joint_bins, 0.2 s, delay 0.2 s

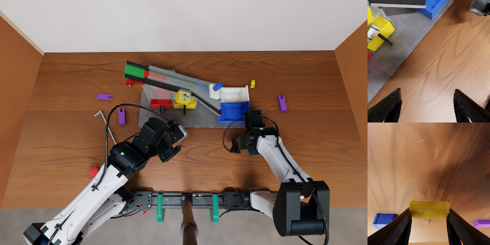R joints 3 82 41 -44 21 -95, 234 -299 63, 11 -36 -93, 99 12 7, 39. L joints -37 62 52 -44 11 14, 214 48 200, 36 -50 -79, -82 -58 -1, 58. Camera 49 9 891, 32 1 -95, 0 -100 -1

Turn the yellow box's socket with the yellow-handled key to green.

126 121 131 127 115 136 0 141 114 122 118 130 133 156
